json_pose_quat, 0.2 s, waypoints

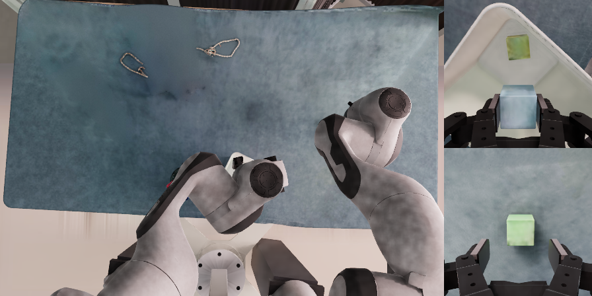R 561 -324 90, 0 -1 -100, -85 52 -1, 58. L 352 -28 148, -5 11 -99, -94 -35 0, 32. Camera 365 20 1170, 8 1 -100, 12 -99 0
{"right": {"position": [0.561, -0.324, 0.090], "rotation": [0.000, -0.489, 0.872, -0.003], "gripper": 0.058}, "left": {"position": [0.352, -0.028, 0.148], "rotation": [0.034, -0.821, 0.567, 0.052], "gripper": 0.032}}

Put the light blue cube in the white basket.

{"right": {"rotation": [0.000, -0.488, 0.873, -0.003]}, "left": {"position": [0.353, -0.028, 0.113], "rotation": [0.036, -0.821, 0.567, 0.050], "gripper": 0.000}}
